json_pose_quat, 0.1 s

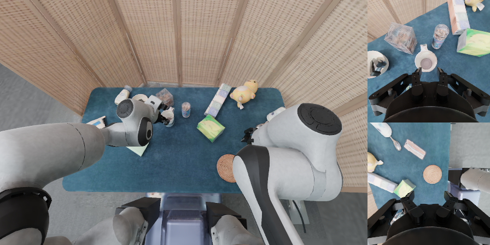R 334 -244 316, 0 0 -100, -100 -2 0, 85. L 534 128 142, 32 -24 -92, -51 -86 5, 44. Camera 213 -18 869, 39 4 -92, 7 -100 -1
{"right": {"position": [0.334, -0.244, 0.316], "rotation": [0.001, -0.714, 0.700, -0.001], "gripper": 0.085}, "left": {"position": [0.534, 0.128, 0.142], "rotation": [0.076, 0.945, -0.257, 0.188], "gripper": 0.044}}

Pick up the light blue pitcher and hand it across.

{"left": {"position": [0.532, 0.119, 0.147], "rotation": [0.081, 0.927, -0.295, 0.215], "gripper": 0.038}}
